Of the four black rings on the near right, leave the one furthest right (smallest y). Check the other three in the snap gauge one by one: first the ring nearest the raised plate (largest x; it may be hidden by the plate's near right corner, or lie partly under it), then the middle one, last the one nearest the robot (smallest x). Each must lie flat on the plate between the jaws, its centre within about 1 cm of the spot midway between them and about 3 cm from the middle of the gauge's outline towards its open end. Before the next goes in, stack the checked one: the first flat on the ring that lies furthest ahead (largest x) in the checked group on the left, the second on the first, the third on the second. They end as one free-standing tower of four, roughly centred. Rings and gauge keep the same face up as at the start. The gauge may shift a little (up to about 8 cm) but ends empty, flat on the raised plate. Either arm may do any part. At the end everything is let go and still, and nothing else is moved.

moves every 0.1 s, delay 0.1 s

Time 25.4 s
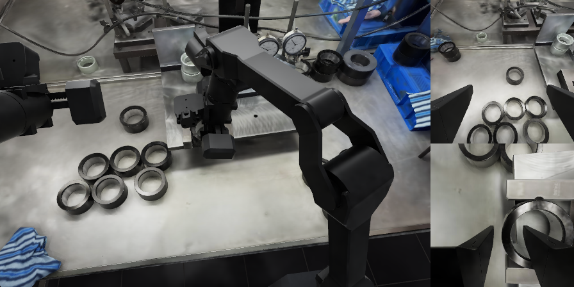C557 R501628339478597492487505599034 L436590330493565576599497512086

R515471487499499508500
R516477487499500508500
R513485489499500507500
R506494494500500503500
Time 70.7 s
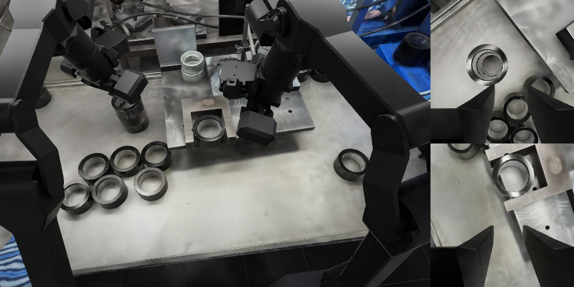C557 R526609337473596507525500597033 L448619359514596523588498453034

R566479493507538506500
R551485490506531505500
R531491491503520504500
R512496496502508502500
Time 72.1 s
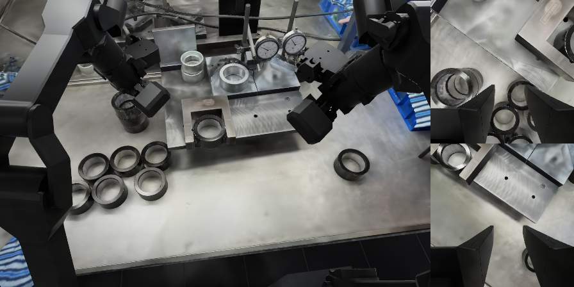C557 R552601332475592531571496571033 L469621353525595518567497426034

L581512451503545495500
L550507464502529496500
L519503485501512498500
L502500498
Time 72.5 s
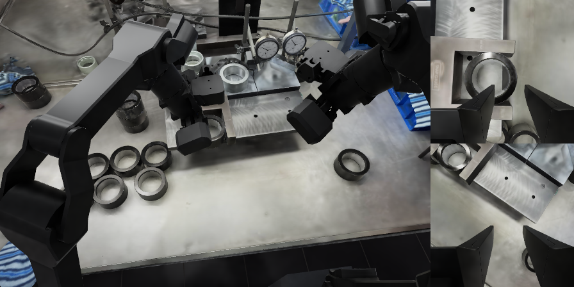C557 R552601332475592531571496571033 L498624338538592505520497402034

hold
hold
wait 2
L501505499
L503508499500501500500
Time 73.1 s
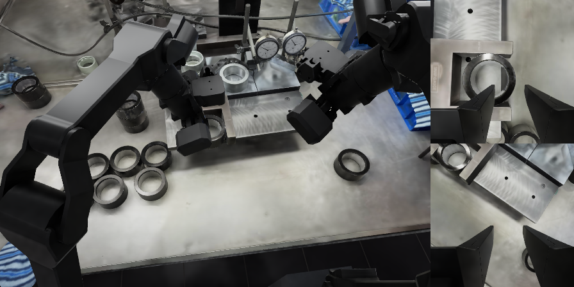C557 R552601332475592530571496571033 L498624338538592504519497402034

L502507499
L502506499500502500500
L503509499
L503508499
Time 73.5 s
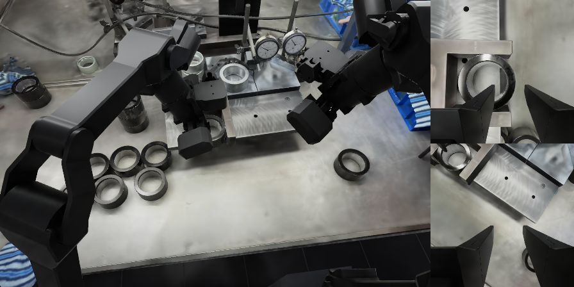C557 R552601332475592530571496571033 L499627338538592504518497402034

L503507499
L502506499500501500500
L502506500
L502506500
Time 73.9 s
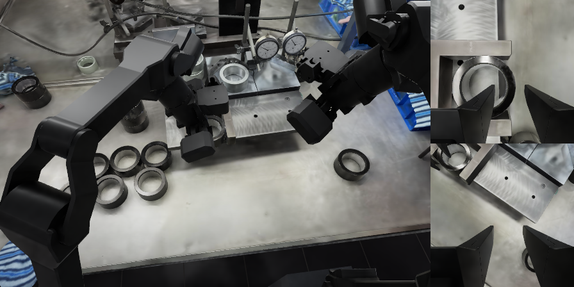C557 R552601332475592530571496571033 L500630337538592504517497401034

L501504500
L501503500
L501503500
L502505499
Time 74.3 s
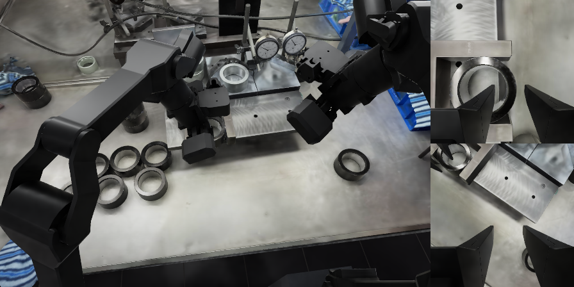C557 R552601332475592530571496571033 L501631337538592503516497401034

L502505500
L502505500
L501503500
L501504499500500500493
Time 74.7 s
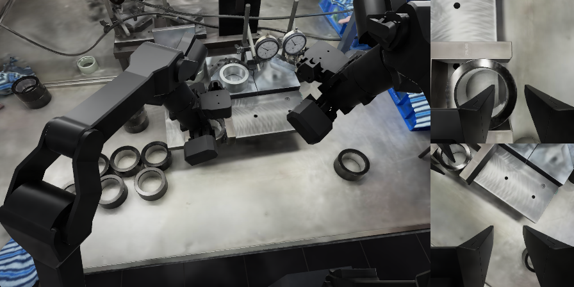C557 R552601332475592530571496571033 L501633337538592503516497401034

L501504500500500500493
L502505500
L501504500
L501505500
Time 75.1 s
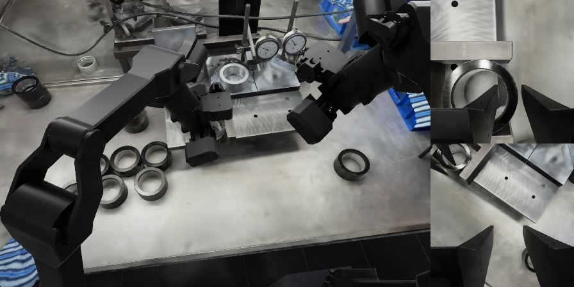C557 R552601332475592530571496571033 L502634337538592503516497401027

L501503500500500500473
L501502499500500500473
L500501500500500500487
L500500499500500500490
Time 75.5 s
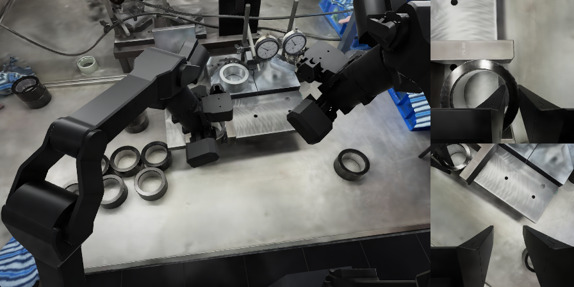C557 R552601332475592531571496571033 L502635338538592504516498401010

L500500499499500500490
L500501499499500500490
hold
hold
hold
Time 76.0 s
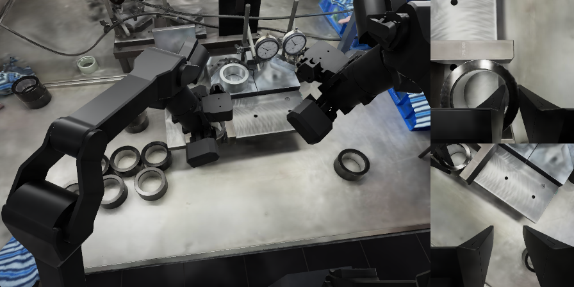C557 R552601332475592531571496571033 L502635338538592504516497401010

hold
L500499500
L500496500500500502490
L500496500
L500496500
L500495501
L500493501
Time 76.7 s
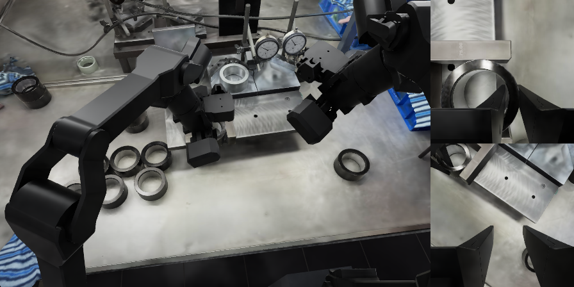C557 R552601332475592530571496571033 L502635337536593502516496401010

L501493502
L501492502
L501493502
L500493502
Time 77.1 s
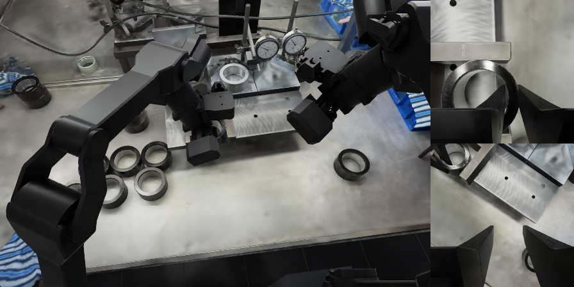C557 R552601332475592530571496571033 L502633337536593502516496401010

L500492502
L500493501
L500492501
L500492501
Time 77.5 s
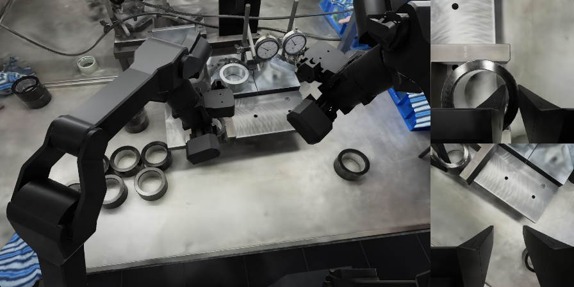C557 R552601332475592530571496571033 L502632337536593502516496401010

L501492502
L501494502
L501495502
L500498501
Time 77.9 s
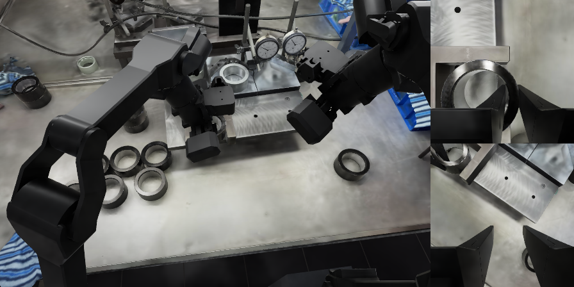C557 R552601332475592530571496571033 L502630337536593502516496401010

L500497501
L500497501
L501497501
L500497501
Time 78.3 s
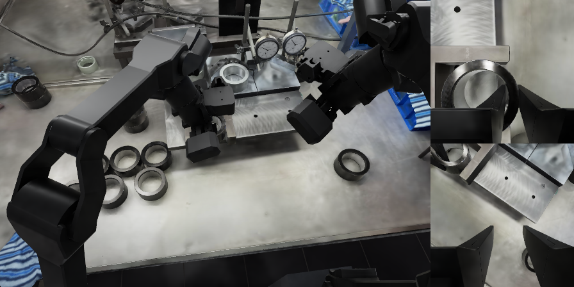C557 R552601332475592530571496571033 L502630337536593502516496401010

hold
hold
hold
hold
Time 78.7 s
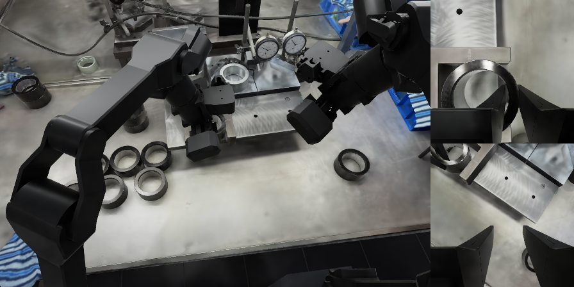C557 R552601332475592530571496571033 L502629337536593503516497401010

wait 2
L499489501
L497479501500499500490
L491478504500495500490
L485484506499492500490
L489493505499494500490
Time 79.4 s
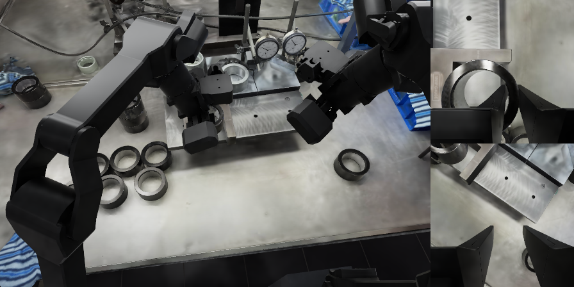C557 R552601332475592530571496571033 L500623339536593504519497402010

L496498501
L502501499
hold
hold
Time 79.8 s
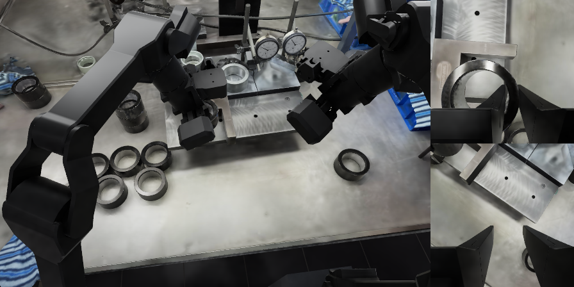C557 R552601332475592530571496571033 L498621339536593505523497403010

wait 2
L490501507500495501490
L465504524500481501490
L432506542500464501490
L406508549500453501490
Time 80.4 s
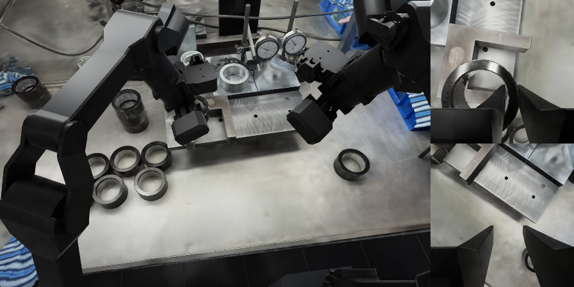C557 R552601332475592530571496571033 L489622345534593511539496408010

L397508542500451500490
L406506530500457499490
L437504516501471499490
L474501506501488500490
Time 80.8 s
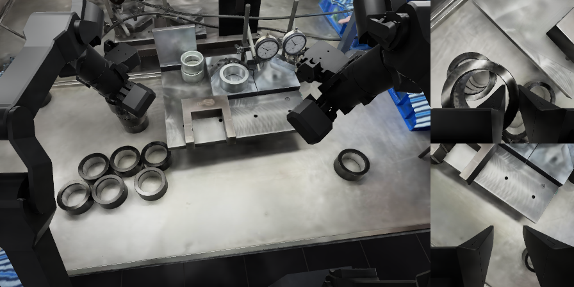C557 R552601332475592530571496571033 L451625359520594528585497448010

L496500501
hold
hold
hold
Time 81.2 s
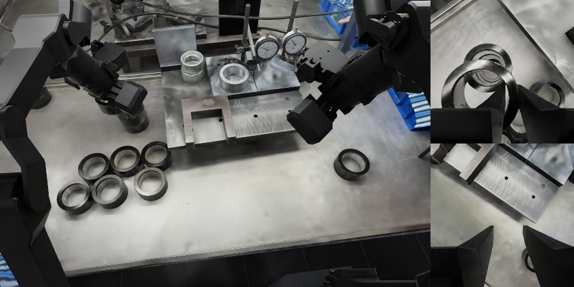C557 R552601332475592530571496571033 L448626360519594530588497453010

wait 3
L502501504
L504502508
L505503510
L506504510
L506504510
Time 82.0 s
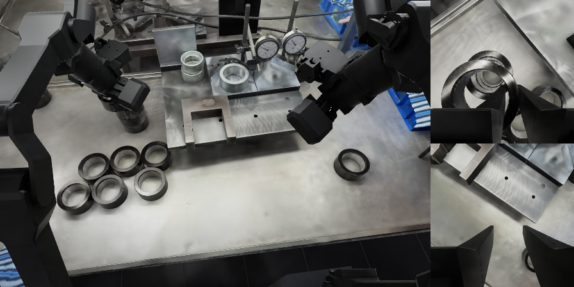C557 R552601332475592530571496571033 L449626363519593530588498453010

L505504510
L505505508
L504507507
L502509503
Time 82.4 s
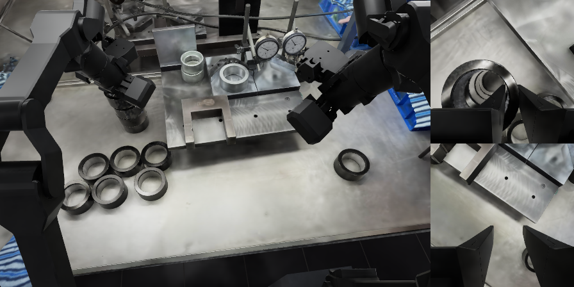C557 R552601332475592530571496571033 L451628366519594530588498452010

L500508502
L500505500500500500524
L500502500500500500524
L500502499499500500521
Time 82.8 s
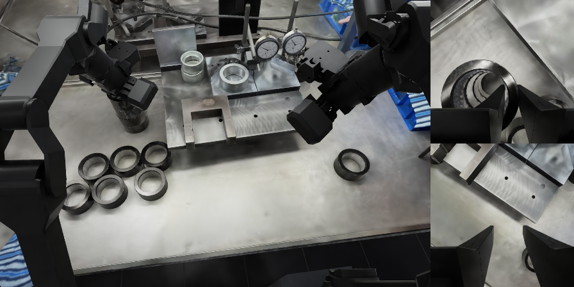C557 R552601332475592530571496571033 L451630367519593531588498452022

L500503499
L500504499
L500503500
L500503500
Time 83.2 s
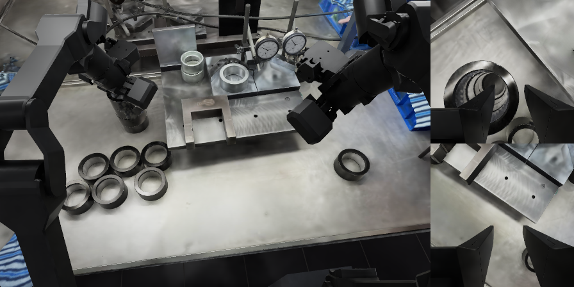C557 R552601332475592530571496571033 L451630367519593531588498453034

L500502499
L500493500
L500484500
L499472493
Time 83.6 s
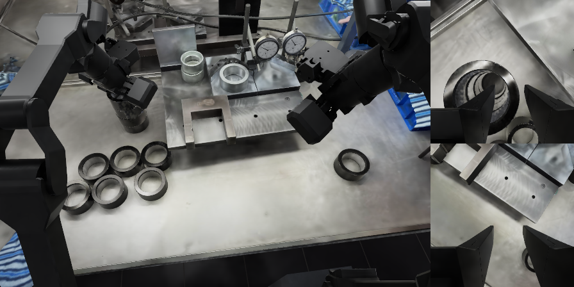C557 R552601332475592530571496571033 L451629367519594530588498453034

L500465486
L499465477
L498469471
L498479475
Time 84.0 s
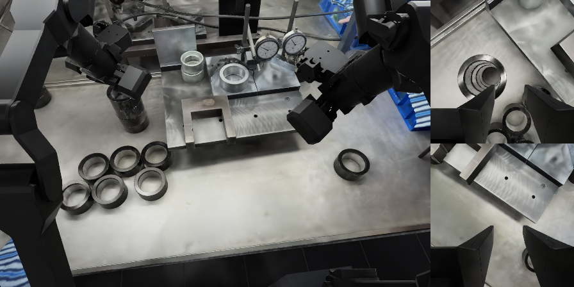C557 R552601332475592530571496571033 L451616361519593530588498453034

L499485482
L500493492
L500498497
hold
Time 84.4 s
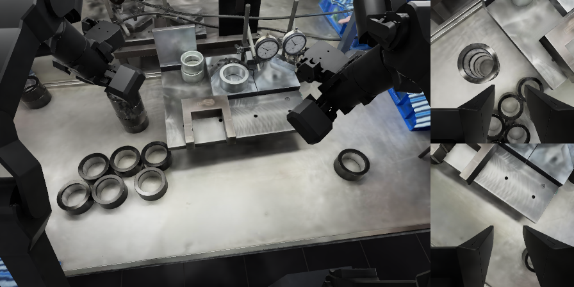C557 R552601332475592530571496571033 L451610355519593530588498453034

hold
hold
hold
hold
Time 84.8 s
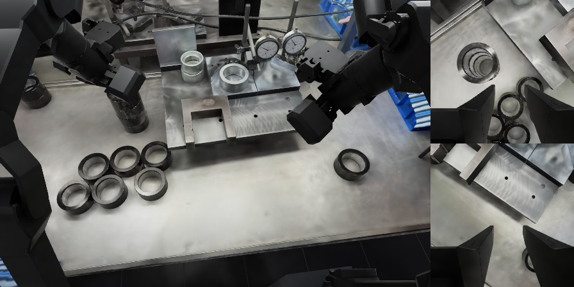C557 R552601332475592530571496571033 L451610355519594530588498453034

hold
hold
hold
hold
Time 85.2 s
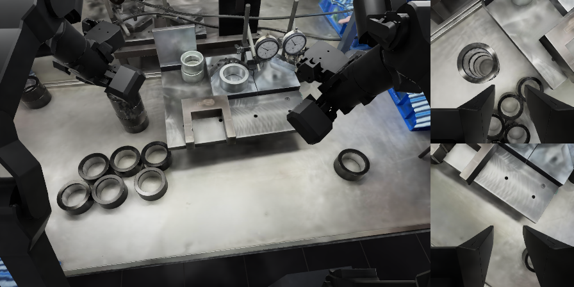C557 R552601332475592530571496571033 L451610355519594530588498453034

hold
hold
hold
hold
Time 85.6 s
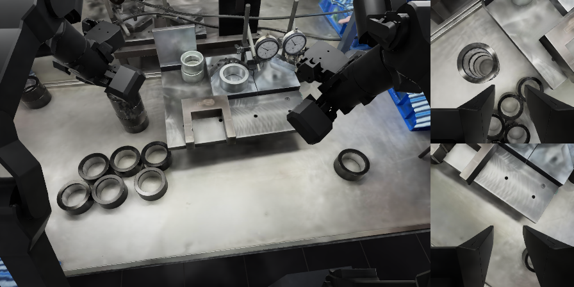C557 R552601332475592530571496571033 L451610355519594530588498453034

done
